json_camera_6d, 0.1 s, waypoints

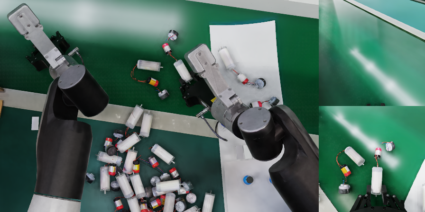R 66 -57 962, -43 -43 80, 80 -58 12, 21. L -261 -137 977, -50 -44 75, 75 -65 12, 20. Camera 955, 0 -19 -98
{"right": {"position": [0.066, -0.057, 0.962], "rotation": [-0.413, -0.692, -0.592, 0.804, -0.582, 0.120], "gripper": 0.021}, "left": {"position": [-0.261, -0.137, 0.977], "rotation": [-0.432, -0.619, -0.656, 0.752, -0.649, 0.117], "gripper": 0.020}}

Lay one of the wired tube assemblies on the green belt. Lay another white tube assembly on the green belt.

{"right": {"position": [0.067, -0.056, 0.965], "rotation": [-0.415, -0.693, -0.589, 0.803, -0.584, 0.122], "gripper": 0.033}, "left": {"position": [-0.262, -0.134, 0.980], "rotation": [-0.418, -0.628, -0.656, 0.758, -0.639, 0.129], "gripper": 0.033}}
